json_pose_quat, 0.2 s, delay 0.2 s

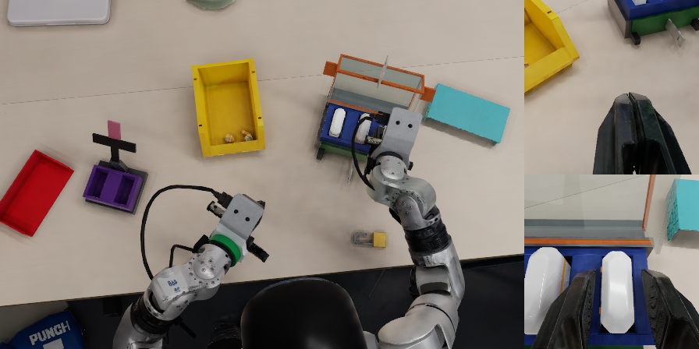R 360 -257 72, 70 -36 -61, -45 -89 1, 33. L 260 5 107, 61 -61 -51, -71 -71 0, 0. Camera 92 33 930, 26 -5 -96, -18 -98 0
{"right": {"position": [0.360, -0.257, 0.072], "rotation": [0.107, 0.874, -0.208, 0.426], "gripper": 0.033}, "left": {"position": [0.260, 0.005, 0.107], "rotation": [0.190, 0.802, -0.333, 0.458], "gripper": 0.000}}

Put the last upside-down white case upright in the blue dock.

{"right": {"position": [0.348, -0.269, 0.096], "rotation": [0.101, 0.875, -0.208, 0.426]}, "left": {"position": [0.293, -0.025, 0.110], "rotation": [0.194, 0.789, -0.322, 0.486]}}
